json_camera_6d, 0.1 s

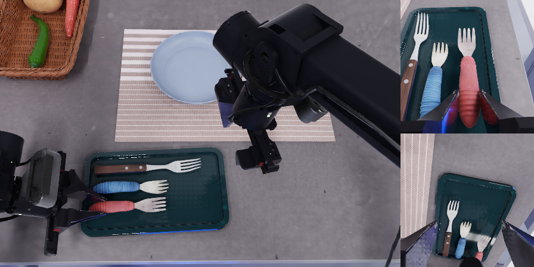R 53 14 621, -21 49 85, 26 86 -43, 69. L -174 127 667, 80 23 56, 8 88 -47, 22. Camera 699, 3 -47 -88
{"right": {"position": [0.053, 0.014, 0.621], "rotation": [0.941, -0.132, 0.311, 0.263, 0.863, -0.431], "gripper": 0.069}, "left": {"position": [-0.174, 0.127, 0.667], "rotation": [0.601, -0.419, -0.680, 0.076, 0.878, -0.473], "gripper": 0.022}}

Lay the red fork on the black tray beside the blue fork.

{"right": {"position": [0.053, 0.014, 0.621], "rotation": [0.941, -0.131, 0.311, 0.263, 0.863, -0.431], "gripper": 0.070}, "left": {"position": [-0.175, 0.131, 0.676], "rotation": [0.602, -0.419, -0.679, 0.076, 0.877, -0.474], "gripper": 0.001}}
